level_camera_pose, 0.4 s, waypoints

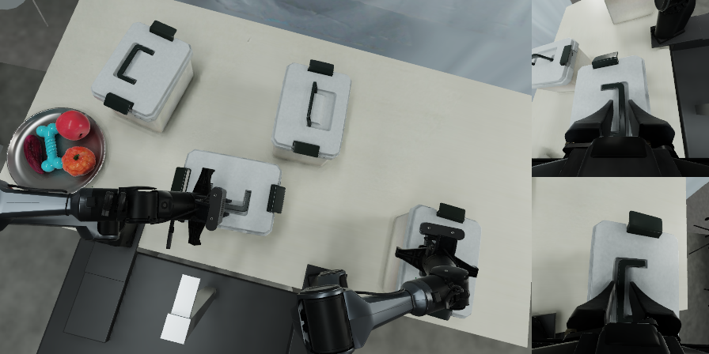R 447 825 20, 34 90 29, 93 -26 -27, 22. L -39 803 120, 63 77 11, -18 27 -95, 23. Camera 981, 7 97 23, 100 -7 0
R612706255534590529593474473022 L490701280563577511482527405023

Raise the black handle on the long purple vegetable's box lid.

R612706255532590529593475474022 L490701279563577510482526405022
